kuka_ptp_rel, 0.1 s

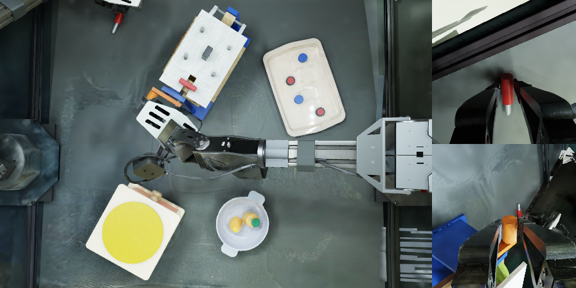R joints -2 29 -7 -50 36 -24, 120 136 119, 47 59 -66, 34 57 75, 18. L joints 57 27 3 0 59 -13, 369 227 17, 0 0 -100, -35 -94 0, 14. Camera -7 -7 856, 6 0 -100, 0 -100 0

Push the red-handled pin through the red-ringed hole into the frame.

R: PTP_REL {A1 0.11, A2 -1.04, A3 0.41, A4 1.02, A5 0.58, A6 -1.04}
R: GRIP(0.0)
L: GRIP(0.0)
